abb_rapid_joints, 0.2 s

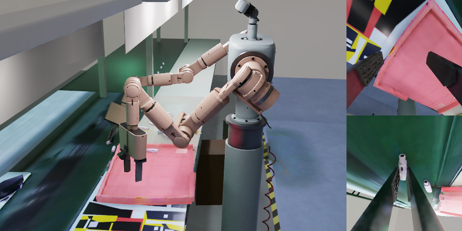R joints -36 93 83 -30 27 63 109, 680 -121 17, 32 39 -86, -91 37 -18, 12. L joints -128 -107 86 -104 26 138 -29, 431 415 120, 3 2 -100, 66 -75 1, 82. Camera 85 1766 860, 13 -93 -34, -99 -14 0
T_ROB_R: MoveAbsJ [-36.2,93.2,82.7,-29.9,27.4,62.7,108.9], vmax, fine, tool0;
T_ROB_R: g_MoveTo 11.9;
T_ROB_L: MoveAbsJ [-128.3,-107.2,86.1,-103.9,26.2,138.3,-28.5], vmax, fine, tool0;
T_ROB_L: g_MoveTo 81.7;

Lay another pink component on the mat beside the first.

T_ROB_R: MoveAbsJ [-36.2,93.0,82.3,-32.6,27.3,65.0,110.4], vmax, fine, tool0;
T_ROB_R: g_MoveTo 6.8;
T_ROB_L: MoveAbsJ [-128.5,-106.8,85.8,-103.8,26.0,138.3,-28.4], vmax, fine, tool0;
